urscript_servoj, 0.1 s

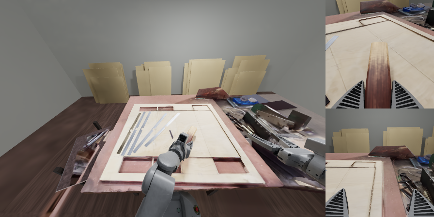R joints -114 -7 55 -140 42 -20 27, 355 -487 201, 94 0 -35, -1 -100 -2, 119. L joints 79 -3 40 -137 31 58 -14, 417 -124 72, 67 -47 -57, -57 -82 0, 49. Base. Camera 67 26 632, 79 1 -62, -1 -100 -3
servoj([-1.9902, -0.1256, 0.9639, -2.4368, 0.7370, -0.3553, 0.4723]) # right
rq_move(2) # right
servoj([1.3701, -0.0505, 0.6958, -2.3841, 0.5344, 1.0166, -0.2508]) # left
rq_move(150) # left
set_base([0.000, 0.000, 0.0000])

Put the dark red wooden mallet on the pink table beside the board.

servoj([1.3699, -0.0505, 0.6963, -2.3874, 0.5358, 1.0166, -0.2517]) # left
rq_move(190) # left
